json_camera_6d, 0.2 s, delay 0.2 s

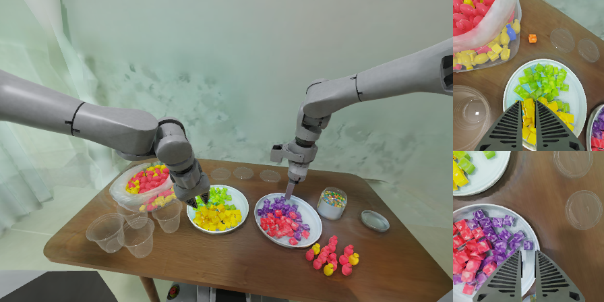R 242 168 718, -1 81 58, 41 -53 75, 26. L -92 183 645, 7 62 78, 92 -34 18, 26. Base. Camera 555, 2 -86 -50
{"right": {"position": [0.242, 0.168, 0.718], "rotation": [-0.914, -0.244, 0.325, 0.406, -0.528, 0.746], "gripper": 0.026}, "left": {"position": [-0.092, 0.183, 0.645], "rotation": [-0.375, -0.708, 0.599, 0.924, -0.337, 0.180], "gripper": 0.026}, "base": [0.000, 0.000, 0.000]}

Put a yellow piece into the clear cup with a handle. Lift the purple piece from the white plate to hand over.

{"right": {"position": [0.242, 0.176, 0.720], "rotation": [-0.915, -0.242, 0.323, 0.403, -0.524, 0.750], "gripper": 0.026}, "left": {"position": [-0.092, 0.189, 0.650], "rotation": [-0.383, -0.704, 0.598, 0.922, -0.337, 0.193], "gripper": 0.026}, "base": [0.000, 0.000, 0.000]}
